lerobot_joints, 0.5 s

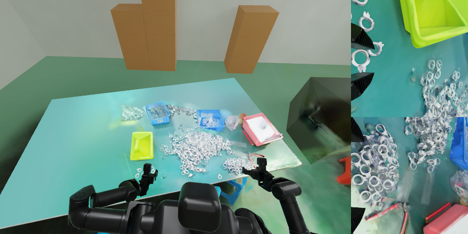R joints 28 -55 -42 -127 -82 68 -16, 406 -436 127, 67 6 -74, 9 -100 0, 94. L joints -4 95 -47 -141 86 -1 43, 364 283 54, 71 -9 -70, -12 -99 1, 37. Camera -60 77 1196, 66 4 -75, 6 -100 0
{"right_j1.pos": 27.6, "right_j2.pos": -55.4, "right_j3.pos": -41.9, "right_j4.pos": -127.1, "right_j5.pos": -82.3, "right_j6.pos": 67.8, "right_j7.pos": -15.7, "right_grip.pos": 100, "left_j1.pos": -3.8, "left_j2.pos": 94.7, "left_j3.pos": -47.2, "left_j4.pos": -141.1, "left_j5.pos": 86.0, "left_j6.pos": -1.2, "left_j7.pos": 43.5, "left_grip.pos": 40}

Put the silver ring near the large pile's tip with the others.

{"right_j1.pos": 27.6, "right_j2.pos": -55.4, "right_j3.pos": -41.9, "right_j4.pos": -127.1, "right_j5.pos": -82.3, "right_j6.pos": 67.8, "right_j7.pos": -15.7, "right_grip.pos": 100, "left_j1.pos": -1.8, "left_j2.pos": 95.8, "left_j3.pos": -50.1, "left_j4.pos": -137.4, "left_j5.pos": 83.9, "left_j6.pos": -5.7, "left_j7.pos": 40.7, "left_grip.pos": 0}
